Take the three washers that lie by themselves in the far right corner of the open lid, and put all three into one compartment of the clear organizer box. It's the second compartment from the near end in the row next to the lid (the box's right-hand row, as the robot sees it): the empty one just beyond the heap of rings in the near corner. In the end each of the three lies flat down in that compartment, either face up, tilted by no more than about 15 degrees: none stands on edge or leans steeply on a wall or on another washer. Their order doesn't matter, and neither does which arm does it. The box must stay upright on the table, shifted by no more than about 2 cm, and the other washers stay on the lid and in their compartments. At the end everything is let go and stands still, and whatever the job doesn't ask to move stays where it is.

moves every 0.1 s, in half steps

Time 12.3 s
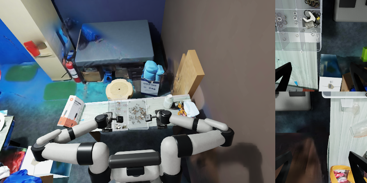C558 R537764349501600500494500600089e595677301 L447762344499600502508502400089e396675286

R493504518 L492500499
R488506535 L486504495
R476508554500500502495 L470504494
R469508566500500504495 L458504493
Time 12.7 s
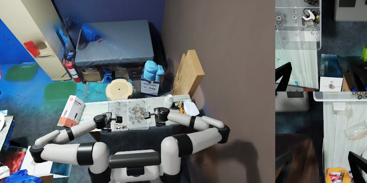C558 R535765354501600500494500600088e593679305 L445761344500600502507502400089e395674284

R474508556502500504490 L460502495e504466478
R472510552500498504490e475516536 L456504495e505464480
R470512558500498506490e471518538 L454498501
R467508570499500508490 L452496503
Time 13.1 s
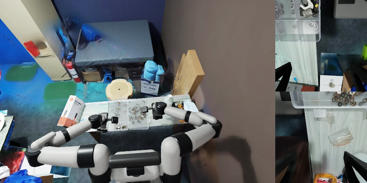C558 R530768369498600501494499600071e588684313 L438762343500600502507502400089e396668279

R463508566499500508490 L444502496
R463512564497498508490 L444504494
R466516562497498508490 L446504494
R465512568499500508490 L450502495
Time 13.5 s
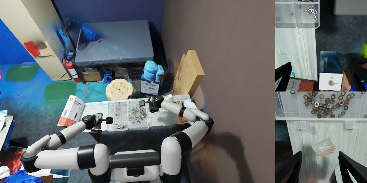C558 R524771382493600500494500600055e581690320 L429762342500600502507502400089e396665274

R465512568500500506490 L454502497
R463514564500498506490 L458502497
R461518563499498508490 L466502498
R463522564499498508490 L474502496
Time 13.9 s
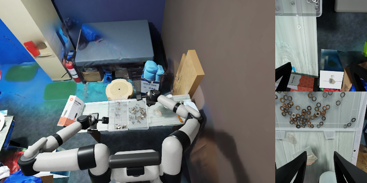C558 R518774395488599500493499600040e572696326 L423761343500600502507502400089e396664272

R466524562497500508490 L480502497
R464532554498500506490 L484504495
R465534546500498504490 L488504495
R468534534498498502490 L492504495e506492500
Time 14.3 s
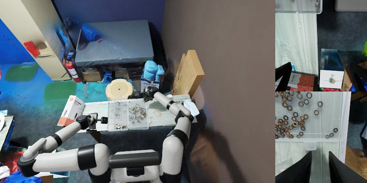C558 R514780405486599500493499600026e563702331 L422761343500600503507503400089e396663271

R476524524498500502490 L492504495e506492502
R483522515500500502490
R487522507500500500494 L504498506
R494524504 L504502498
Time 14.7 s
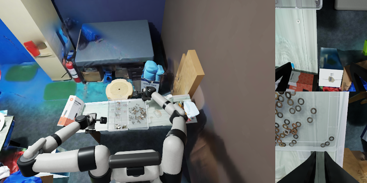C558 R510786408485599498492501600012e556705333 L420761343499600502508502400089e396662271

R494518506 L502504496
R495512508
R495510508
R498506506
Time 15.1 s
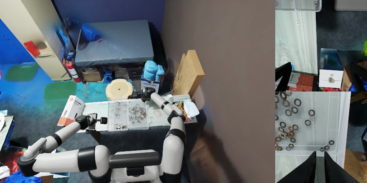C558 R510789408485599498492501600012e553707333 L420762342499600502508502400089e396662271

R498506506
R498506506
R498508504
R498506502
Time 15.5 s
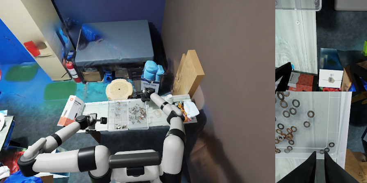C558 R509791408485599498492501600012e552707333 L420762342499600502508502400089e396662271

R500502504
R502500506
R502498506
R500498504
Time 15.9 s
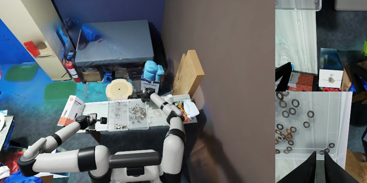C558 R509791408485599498492501600012e552708333 L420762342499600502508502400089e396662271

R500498504
R500498504
R500498504
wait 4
R510502507
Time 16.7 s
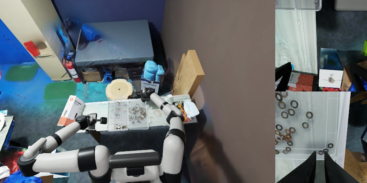C558 R509791409485599499492500600012e552708333 L420762342499600502508502400089e396662271

R517508513
R513512509
R500516500
R490518495
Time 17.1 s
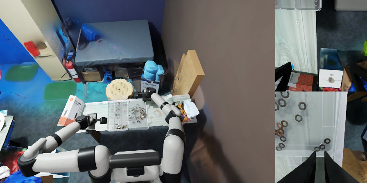C558 R512793411485599499493500600012e550708334 L420762342499600502508502400089e396662271

R490518497
R494520500
R496522498
R492518497
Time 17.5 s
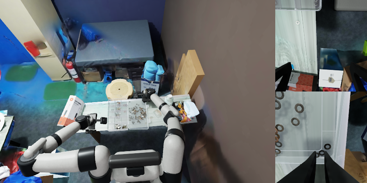C558 R511797411485599499493500600012e548710334 L420762342499600502508502400089e396662271

R492514497
R494508500
R496508498
R495508490
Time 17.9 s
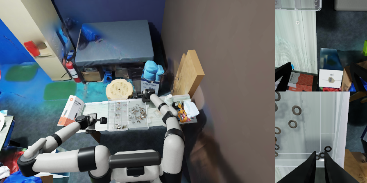C558 R510797412485599500493499600012e547710334 L420762342499600502508502400089e396662271

R493506483
R492506477498500502513
R496506474498502502513
R502508472498502500509
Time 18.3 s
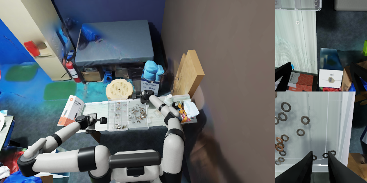C558 R508797409484599501492498600024e549711333 L420762342499600502508502400089e396662271

R500508472
R500508474
R500506476
R503494482
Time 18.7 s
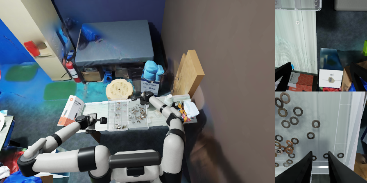C558 R507797405484599501492498600024e553711332 L420762342499600502508502400089e396662271

R507482488
R513474493496502500495
R516468495498500500495
R519472491498500500494
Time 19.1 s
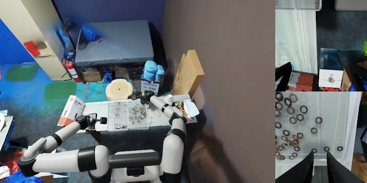C558 R507792405484599501493498600020e556709332 L420762342499600502508502400089e396662271

R523476486
R519494485
R511508491
R503516490
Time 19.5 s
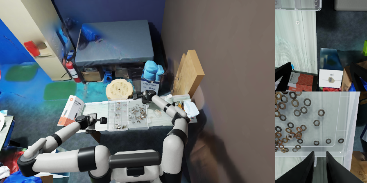C558 R510790404485599501493498600018e559708331 L420762342499600502508502400089e396662271

R503518492
R499512492
R496510494
R494510496
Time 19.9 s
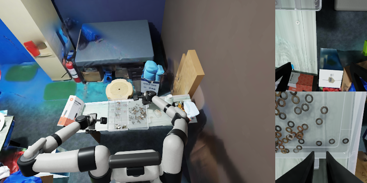C558 R511792403485599500494499600018e559709331 L420762342499600502508502400089e396662271

R494512498
R496508498
R498502498
hold
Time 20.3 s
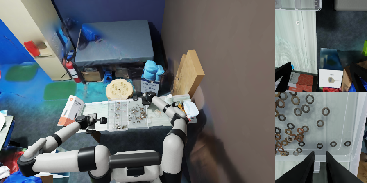C558 R511794403485599499494500600018e558709331 L420762342499600502508502400089e396662271

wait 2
R496504498
R492508497
R492514497
R494516498
R496516498
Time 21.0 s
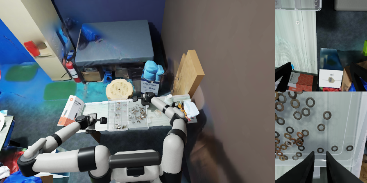C558 R510796402485599499493500600018e557710331 L420762342499600502508502400089e396662271

R498508500
R496508500
R496510500
R496508500
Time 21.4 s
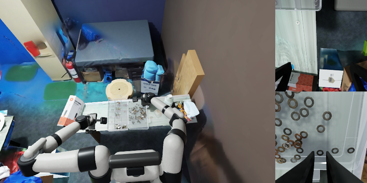C558 R509798402485599499493500600018e556711331 L420762342499600502508502400089e396662271

R496506498
R498504500
R498504500500500500495
R498502500500500500495
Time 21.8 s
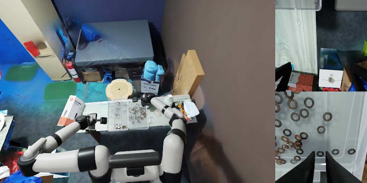C558 R509798403485599499493500600016e556711331 L420762342499600502508502400089e396662271

R498502500498500500492
R498502498498500500493
R500502498500500500494
R500502498500500500495
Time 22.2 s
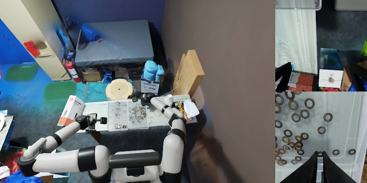C558 R509798403485599499493500600008e556711331 L420762342499600502508502400089e396662271

R500502498500500500495
R500502498500500500495
R502502498500500500505
hold
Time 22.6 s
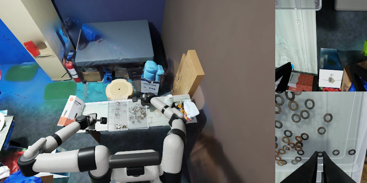C558 R509798403484599499493499600008e556711331 L420762342499600502508502400089e396662271

hold
hold
R500490498
R502478498
R506462500
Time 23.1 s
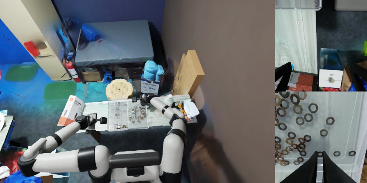C558 R508797402484599500492499600008e556711331 L420762342499600502508502400089e396662271

R512450503
R491440487502502500500
R470438472504502502500
R451454460504500504500
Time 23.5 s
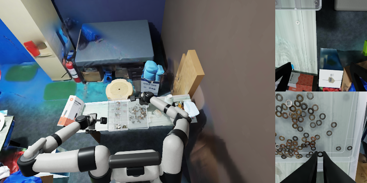C558 R503786398483598501493497600008e561707330 L420762342499600502508502400089e396662271

R448470462506502504500
R452480463506502504500
R451484460506502504500
R449488456506502504500
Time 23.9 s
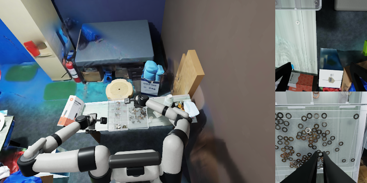C558 R493781390480598507494492600008e562708329 L420762342499600502508502400089e396662271

R447488456504502504500
R445488452504502506500
R445486450506502506500
R446488444504500506500
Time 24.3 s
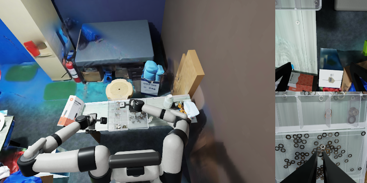C558 R485779383477597511496488599008e562710328 L420762342499600502508502400089e396662271

R450492444502500504500
R457494451
R463494455502500502500
R470494464
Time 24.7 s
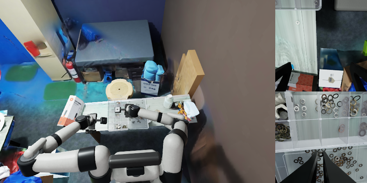C558 R476779372475596512497486599008e559714328 L420762342499600502508502400089e396662271

R476502474
R479508483
R483510487
R489508491
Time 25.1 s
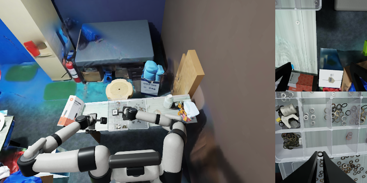C558 R472780368474596512496487599008e557717327 L420762342499600502508502400089e396662271

R492506495
R492504497
R494506502
R498510504
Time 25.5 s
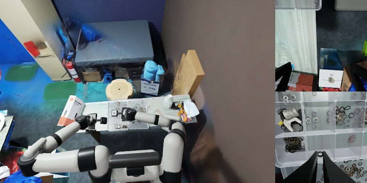C558 R470781366474596511496487599008e556718327 L420762342499600502508502400089e396662271

R500510506
R498506504
R496502504
R496498504
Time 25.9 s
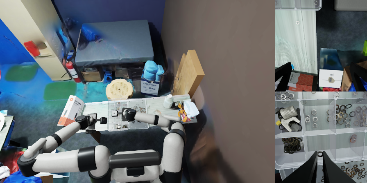C558 R471783367475596511497487599008e555719327 L420762342499600502508502400089e396662271

R498498504
R500498504
R500498504
R500498504
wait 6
R496516502
R494532506500498500500
R492540503
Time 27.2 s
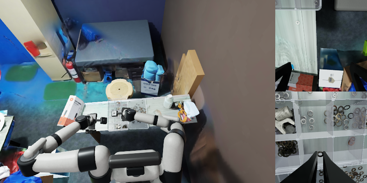C558 R470786368475596513496486599008e554720327 L420762342499600502508502400089e396662271

R492536497
R492524497
R492518497
R494518500
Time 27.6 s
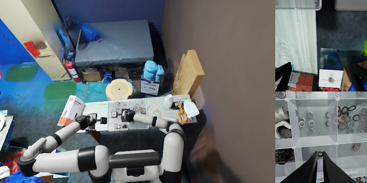C558 R469790369475596512496486599008e552722326 L420762342499600502508502400089e396662271

R494516500
R496510498
R496510498
R496512500
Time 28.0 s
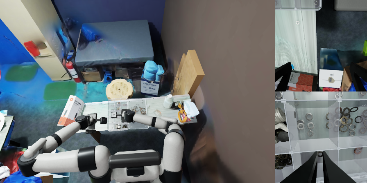C558 R468793369475596512496486599008e551723326 L420762342499600502508502400089e396662271

R498510498
R498508498
R498508500
R498508500
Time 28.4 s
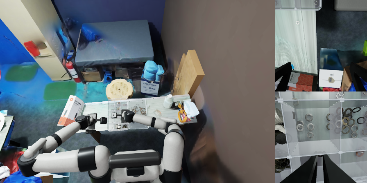C558 R468794369475596512496486599008e550723325 L420762342499600502508502400089e396662271

R498504498
R498502500500500502514
R498502500500500502509
R500502498500500500506
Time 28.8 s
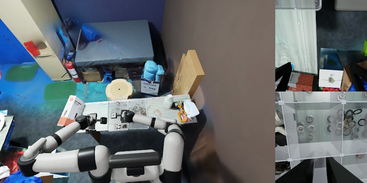C558 R467795369474596512495486599018e550724325 L420762342499600502508502400089e396662271

hold
hold
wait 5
R506484498
R510468497
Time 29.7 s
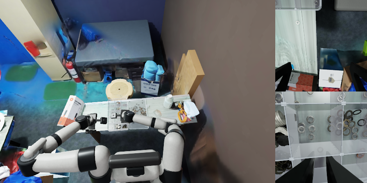C558 R467793369474596513495485599018e551723325 L420762342499600502508502400089e396662271

R514450495
R521446491
R536442506494500498500
R550442526492500497500
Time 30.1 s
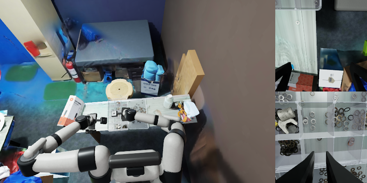C558 R471782369474596512495486599018e555718327 L420762342499600502508502400089e396662271

R559464550494500496500
R556488558494500496500
R545504547492500495500
R547506545490500495500
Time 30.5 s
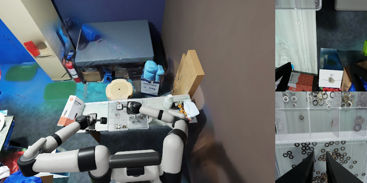C558 R481780379478597509494489599018e560711329 L420762342499600502508502400089e396662271

R547502551492498495500
R547500551492500495500
R551502548492500495500
R551502548492500495500
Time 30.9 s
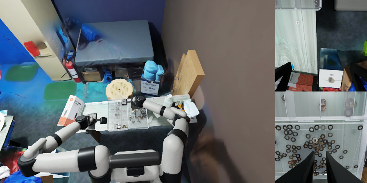C558 R490781389480598504493494600018e560707330 L420762342499600502508502400089e396662271

R551500548494500496500
R551500550494500496500
R549502550494498496500
R549502548494500496500
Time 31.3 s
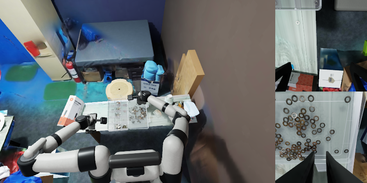C558 R502782399484599501494498600018e559704332 L420762342499600502508502400089e396662271

R535508541
R526516536
R524522530
R515520517
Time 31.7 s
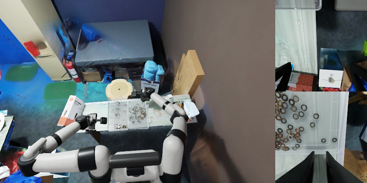C558 R509785407485599501494498600018e556705333 L420762342499600502508502400089e396662271

R502522506
R494522504
R490522499
R492518499
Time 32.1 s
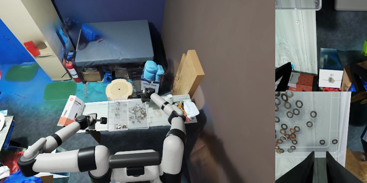C558 R509789408485599500493499600018e554707333 L420762342499600502508502400089e396662271

R494512502
R496508504
R494506502
R494506502
